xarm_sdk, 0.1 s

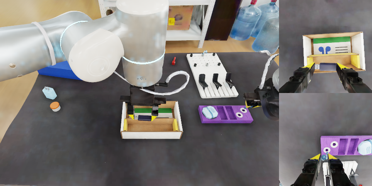R 585 -377 63, 34 0 -94, 2 100 0, 18. L 517 26 91, 0 0 -100, -9 -100 0, 57. Camera 173 35 595, 67 0 -75, -1 -100 -1
right.set_servo_cartesian([584.9, -377.0, 62.8, 179.7, 20.1, 178.8])
right.set_gripper_position(180)
left.set_servo_cartesian([516.5, 26.3, 90.6, 179.9, -0.1, -5.1])
left.set_gripper_position(575)

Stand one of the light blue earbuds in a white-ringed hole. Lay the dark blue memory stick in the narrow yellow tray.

right.set_servo_cartesian([584.8, -376.8, 62.7, 179.7, 20.1, 178.8])
right.set_gripper_position(134)
left.set_servo_cartesian([512.3, 19.4, 86.3, 179.9, 0.0, -3.6])
left.set_gripper_position(468)
